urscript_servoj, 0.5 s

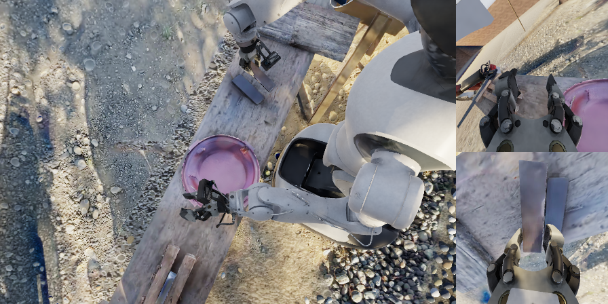R joints 11 -84 -56 -49 -103 -38 -63, 438 -123 70, -35 13 -93, 35 94 0, 43. L joints 102 -91 -110 -114 111 2 -17, 419 467 187, 87 47 -17, 35 -81 -46, 55. Camera 288 415 1106, 9 -18 -98, -90 -44 0
servoj([0.1975, -1.4630, -0.9841, -0.8606, -1.7950, -0.6553, -1.1053]) # right
rq_move(163) # right
servoj([1.7846, -1.5879, -1.9145, -1.9956, 1.9295, 0.0309, -0.2929]) # left
rq_move(139) # left

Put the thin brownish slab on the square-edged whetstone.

servoj([-0.1050, -1.7277, -1.0521, -0.2642, -1.8735, -0.6126, -1.3626]) # right
rq_move(255) # right
rq_move(137) # left
